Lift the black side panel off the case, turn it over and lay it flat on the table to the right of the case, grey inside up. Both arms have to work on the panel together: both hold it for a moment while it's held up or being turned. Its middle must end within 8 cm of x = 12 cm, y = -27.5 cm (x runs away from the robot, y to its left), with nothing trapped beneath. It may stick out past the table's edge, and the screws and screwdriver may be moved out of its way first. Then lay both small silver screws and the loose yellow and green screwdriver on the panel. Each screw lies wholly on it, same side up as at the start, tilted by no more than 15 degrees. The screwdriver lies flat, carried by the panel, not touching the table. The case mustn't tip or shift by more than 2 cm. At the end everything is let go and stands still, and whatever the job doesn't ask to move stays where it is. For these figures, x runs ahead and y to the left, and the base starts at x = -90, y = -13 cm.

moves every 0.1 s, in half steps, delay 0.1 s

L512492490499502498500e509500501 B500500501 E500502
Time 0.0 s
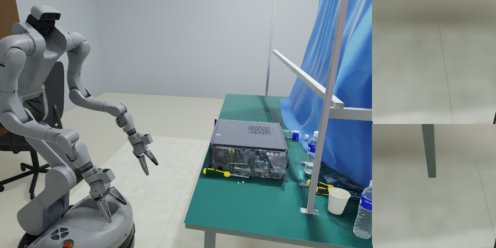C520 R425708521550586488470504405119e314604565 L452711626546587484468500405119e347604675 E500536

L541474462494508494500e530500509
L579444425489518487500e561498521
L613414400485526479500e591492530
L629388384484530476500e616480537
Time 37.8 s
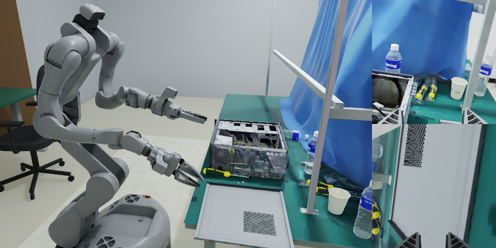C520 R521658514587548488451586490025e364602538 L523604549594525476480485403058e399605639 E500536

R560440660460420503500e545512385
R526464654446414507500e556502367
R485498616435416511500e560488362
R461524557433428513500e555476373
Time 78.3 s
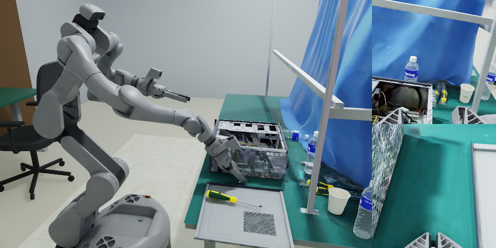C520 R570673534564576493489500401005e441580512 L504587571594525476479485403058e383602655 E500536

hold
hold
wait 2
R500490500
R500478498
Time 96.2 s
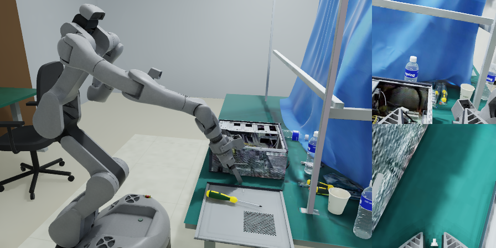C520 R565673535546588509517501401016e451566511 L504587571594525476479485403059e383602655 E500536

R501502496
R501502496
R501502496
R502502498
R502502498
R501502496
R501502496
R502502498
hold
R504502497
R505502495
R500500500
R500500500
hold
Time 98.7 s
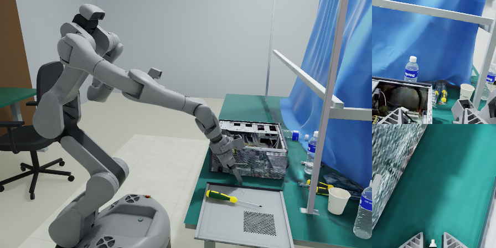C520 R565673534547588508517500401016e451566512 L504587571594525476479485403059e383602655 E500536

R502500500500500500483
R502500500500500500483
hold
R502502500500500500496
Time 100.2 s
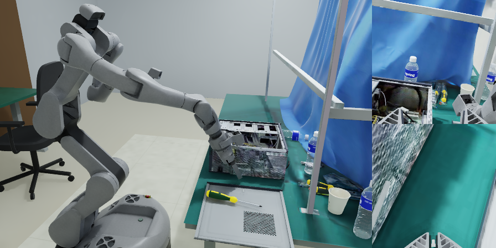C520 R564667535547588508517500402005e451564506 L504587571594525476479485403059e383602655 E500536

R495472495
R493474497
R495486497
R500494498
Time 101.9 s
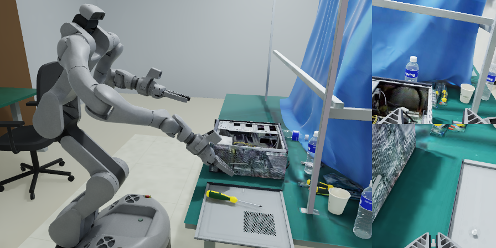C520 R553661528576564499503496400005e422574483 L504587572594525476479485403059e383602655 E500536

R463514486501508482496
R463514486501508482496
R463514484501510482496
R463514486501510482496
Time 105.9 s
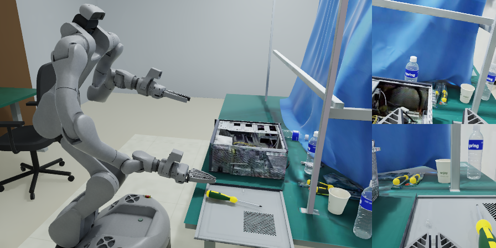C520 R534662517597517481481500402005e392598502 L504587572594525476479485403059e383602655 E500536

R500514500
R500514498
R502510500
R502508498
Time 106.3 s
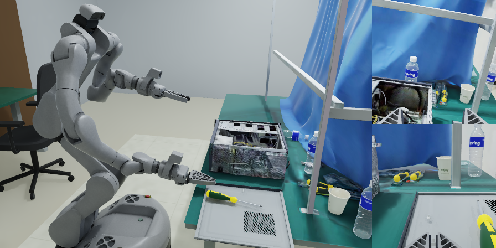C520 R534665518597518481481499402005e392599504 L504587572594525476479485403059e383602655 E500536

R502508498
R501508496e493508517
R499508496e491508518
R494516501
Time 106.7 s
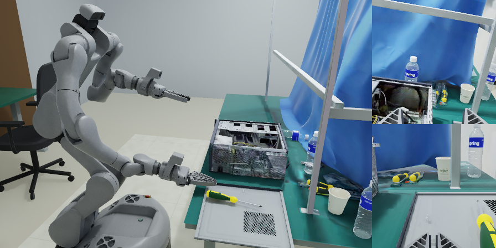C520 R534666517597517481481500402005e392600506 L504587572594525476479485403059e383602655 E500536

R496512501
R502504498
R502502498
R502502498
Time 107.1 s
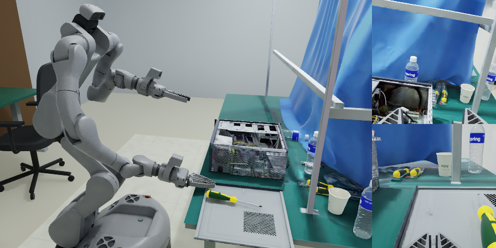C520 R533668518597518481481500402005e392601508 L504587572594525476479485403059e383602655 E500536

R502502498
R502502498
R502502498
R501502496
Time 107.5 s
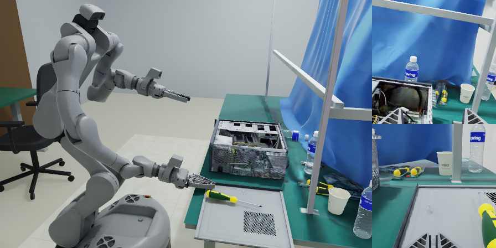C520 R533669518597518481481500402005e392601509 L504587572594525476479485403059e383602655 E500536

R501504496
R501504496
R501504496
R501502496
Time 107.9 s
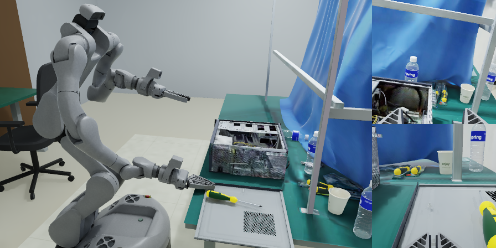C520 R533670518597518482481499402005e392602510 L504587572594525476479485403059e383602655 E500536

R501500496
R501498496
R501498496
R501498496
R501498496
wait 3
R502502500
R502504500
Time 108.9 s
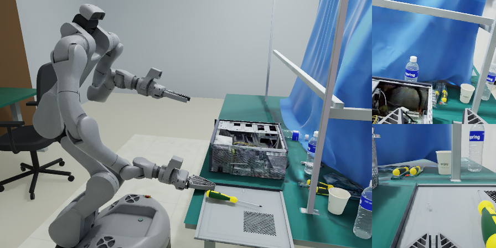C520 R534670517597517481481500402005e393602511 L504587572594525476479485403059e383602655 E500536

hold
hold
R500500500500500500516
R500500500500500500516
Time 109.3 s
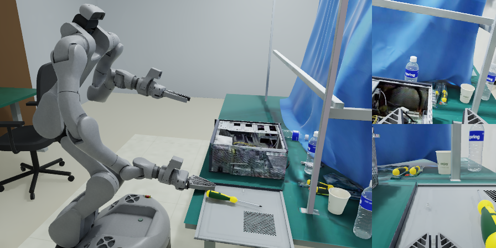C520 R534671517597517481481500402007e393602511 L504587572594525476479485403059e383602655 E500536

R500502500500500500513
hold
hold
hold
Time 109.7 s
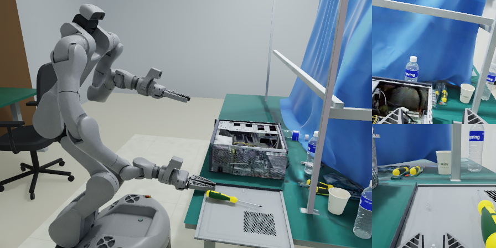C520 R534671517597517481481500402019e392602510 L504587572594525476479485403059e383602655 E500536

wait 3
R498490500
R496478501
R492474499
R486478502499500508500
R480482503500500514500
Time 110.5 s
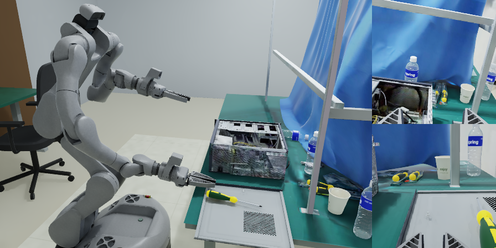C520 R533666518597517481480501402019e391600506 L504587572594525476479485403059e383602655 E500536

R478482502503498516500
R478482502501498516500
R480484499501500516500e475480464
R480482501501500516500e475482470
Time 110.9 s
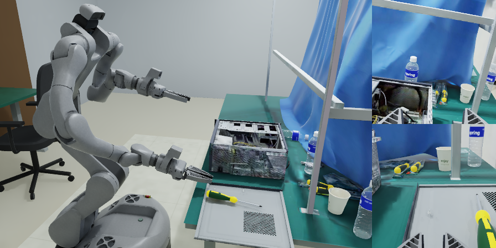C520 R530661518594527481480501402019e388595495 L504587572594525476479485403059e383602655 E500536

R469492507503498518500
R470490505503498520500
R478482500501500518500
R480478501501500516500
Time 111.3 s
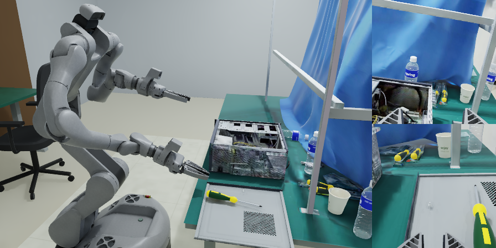C520 R525658519590541483480501402019e384590488 L504587572594525476479485403059e383602655 E500536

R480476501501500516500e492482479
R480478501501498516500e493484481
R475498506500498514500
R486502502499498506500
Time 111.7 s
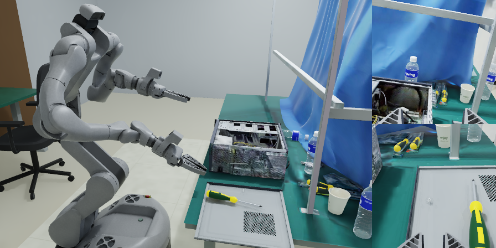C520 R522653520586549483480501402019e384587484 L504587572594525476479485403059e383602655 E500536

R496502499
hold
hold
hold
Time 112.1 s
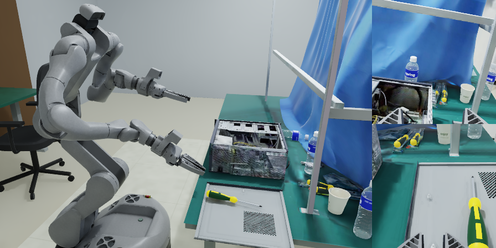C520 R521653520585550484481501402019e384586483 L504587572594525476479485403059e383602655 E500536

hold
hold
hold
hold
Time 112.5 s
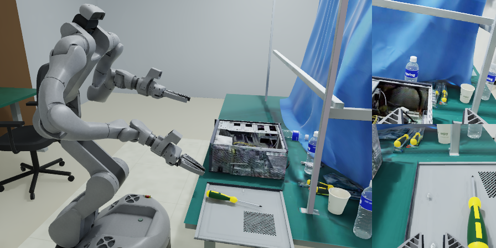C520 R521653520585550484481500402019e384586483 L504587572594525476479485403059e383602655 E500536

hold
hold
hold
hold
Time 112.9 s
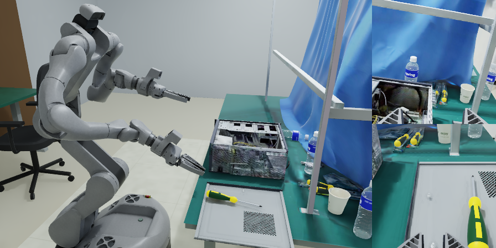C520 R521653520585550484481500402019e384586483 L504587572594525476479485403059e383602655 E500536

hold
hold
hold
hold
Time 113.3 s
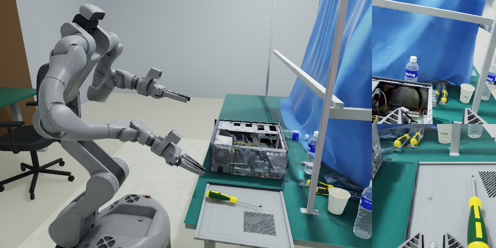C520 R521653520585550484481500402019e384586483 L504587572594525476479485403059e383602655 E500536

done
